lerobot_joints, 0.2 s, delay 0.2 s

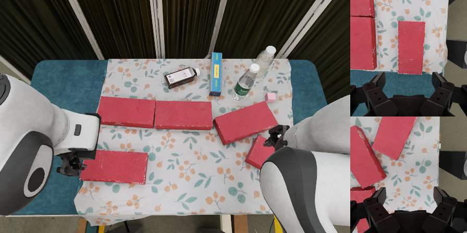R joints -1 -39 -2 -154 0 115 44, 336 -265 287, 0 2 -100, -100 2 0, 80. L joints -1 -40 -3 -153 -1 115 42, 342 228 303, 3 1 -100, -100 -1 -3, 79. Camera 222 -9 852, 38 0 -93, 4 -100 1
{"right_j1.pos": -1.0, "right_j2.pos": -38.6, "right_j3.pos": -2.3, "right_j4.pos": -153.9, "right_j5.pos": -0.4, "right_j6.pos": 115.1, "right_j7.pos": 43.5, "right_grip.pos": 94, "left_j1.pos": -1.3, "left_j2.pos": -39.9, "left_j3.pos": -2.6, "left_j4.pos": -152.7, "left_j5.pos": -1.3, "left_j6.pos": 114.7, "left_j7.pos": 41.6, "left_grip.pos": 93}

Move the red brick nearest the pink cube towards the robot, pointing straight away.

{"right_j1.pos": -1.2, "right_j2.pos": -26.9, "right_j3.pos": -7.2, "right_j4.pos": -150.6, "right_j5.pos": -1.5, "right_j6.pos": 122.7, "right_j7.pos": 35.1, "right_grip.pos": 86, "left_j1.pos": -4.6, "left_j2.pos": -31.9, "left_j3.pos": -8.9, "left_j4.pos": -152.9, "left_j5.pos": -6.5, "left_j6.pos": 123.2, "left_j7.pos": 32.1, "left_grip.pos": 87}
